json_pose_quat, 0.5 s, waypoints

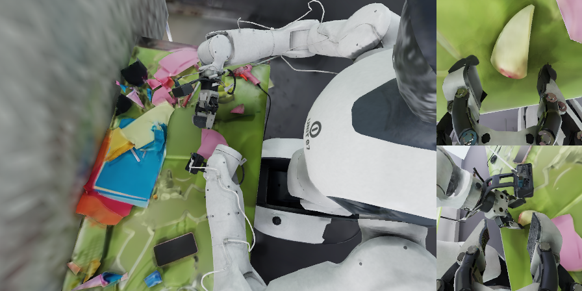R 389 -67 179, 0 96 -29, 64 -23 -74, 49. L 306 65 28, -1 -4 -100, -30 -95 4, 67. Camera 304 177 869, 4 -26 -97, -99 -14 0
{"right": {"position": [0.389, -0.067, 0.179], "rotation": [0.560, -0.756, -0.270, -0.202], "gripper": 0.049}, "left": {"position": [0.306, 0.065, 0.028], "rotation": [0.018, 0.988, -0.152, -0.001], "gripper": 0.067}}

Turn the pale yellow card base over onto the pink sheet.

{"right": {"position": [0.389, -0.067, 0.180], "rotation": [0.560, -0.757, -0.270, -0.202], "gripper": 0.048}, "left": {"position": [0.306, 0.066, 0.011], "rotation": [0.020, 0.989, -0.149, -0.002]}}
